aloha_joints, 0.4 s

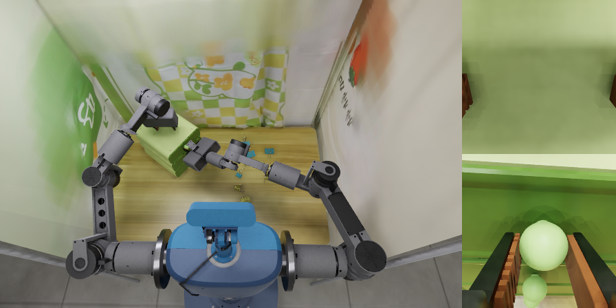R joints 4 111 -46 63 35 26, 473 181 192, 54 65 -53, 79 -60 7, 21. L joints -25 82 -43 -95 96 -35, 546 278 236, 21 -1 -98, 1 -100 1, 68. Camera -116 -37 1232, 47 3 -88, 2 -100 -2
[-0.445, 1.431, -0.742, -1.652, 1.677, -0.611, 1.00, 0.062, 1.938, -0.803, 1.092, 0.611, 0.447, 0.31]

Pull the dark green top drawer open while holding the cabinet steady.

[-0.445, 1.429, -0.748, -1.650, 1.676, -0.614, 1.00, 0.075, 1.894, -0.879, 1.082, 0.645, 0.483, 0.12]
